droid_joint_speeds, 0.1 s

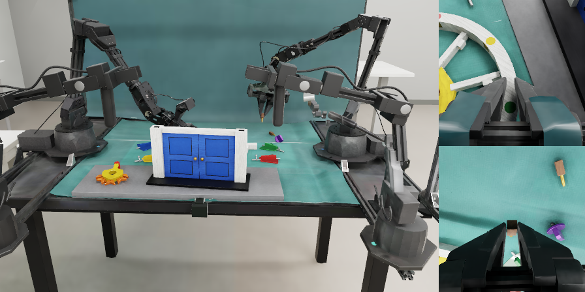R joints -29 -13 39 1 48 51, 148 -194 97, 11 21 -97, 17 -97 -19, 10. L joints -11 14 43 11 -22 -7, -101 16 32, -22 -79 -58, -96 27 0, 7. Camera -1175 -92 477, 93 4 -36, 5 -100 0

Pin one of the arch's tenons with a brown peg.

[0.59, -0.38, 0.61, -0.98, -0.92, 0.14, 1.00, 0.00, 0.00, 0.00, 0.00, 0.00, 0.00, 0.89]
